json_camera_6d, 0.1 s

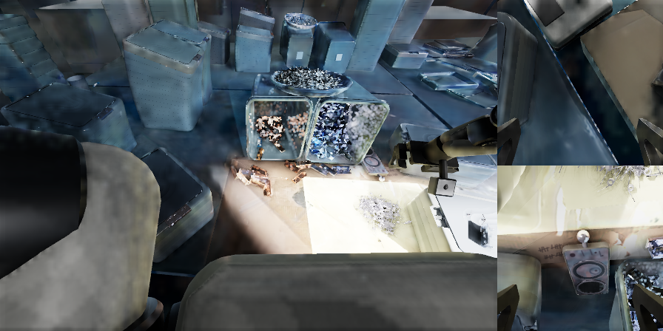R 471 3 554, 7 38 92, -99 -11 12, 87. L -418 68 256, 32 78 53, -57 61 -56, 89. Base. Camera 531, -1 -68 -73
{"right": {"position": [0.471, 0.003, 0.554], "rotation": [-0.150, 0.919, -0.364, -0.986, -0.114, 0.119], "gripper": 0.087}, "left": {"position": [-0.418, 0.068, 0.256], "rotation": [0.760, 0.127, -0.637, -0.567, 0.608, -0.555], "gripper": 0.089}, "base": [0.000, 0.000, 0.000]}

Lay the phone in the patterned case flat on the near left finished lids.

{"right": {"position": [0.465, -0.005, 0.578], "rotation": [-0.095, 0.922, -0.374, -0.994, -0.067, 0.088], "gripper": 0.089}, "left": {"position": [-0.418, 0.068, 0.257], "rotation": [0.760, 0.127, -0.637, -0.567, 0.610, -0.554], "gripper": 0.089}, "base": [0.000, 0.000, 0.000]}
